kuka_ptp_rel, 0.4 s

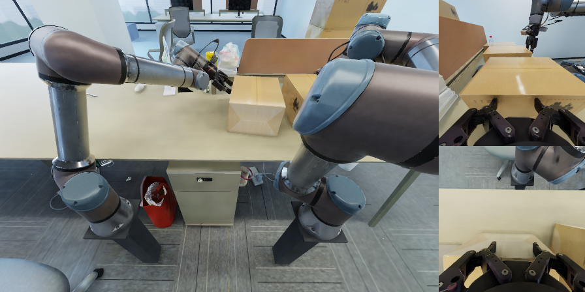R joints 58 -113 111 -91 -88 -31, 363 -474 140, 6 0 -100, 1 100 0, 87. L joints 52 -66 88 -149 -136 -134, 542 -73 140, -11 -81 -57, -99 14 0, 88. Camera -278 -18 514, 72 1 -69, 1 -100 0

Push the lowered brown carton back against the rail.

R: PTP_REL {A1 0.67, A2 1.38, A3 -0.73, A4 -1.11, A5 0.26, A6 0.71}
R: GRIP(87.6)
L: PTP_REL {A1 -0.31, A2 1.01, A3 -1.15, A4 -0.53, A5 -0.22, A6 -0.50}
